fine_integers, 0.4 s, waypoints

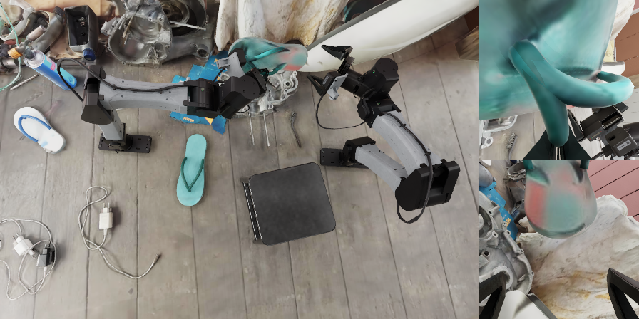R 245 -245 243, 51 85 -10, 45 -17 88, 97. L 177 -75 280, 78 -53 -33, -3 -56 83, 4. Camera -204 -29 890, 19 1 -98, 7 -100 0
24495,-24544,24266,11450,20002,20871,9699,17699,-7541,27990,19838,4768,9736,391

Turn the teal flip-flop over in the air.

24657,-22891,24141,11880,20451,20214,9800,19230,-6718,27305,19930,5152,10498,0
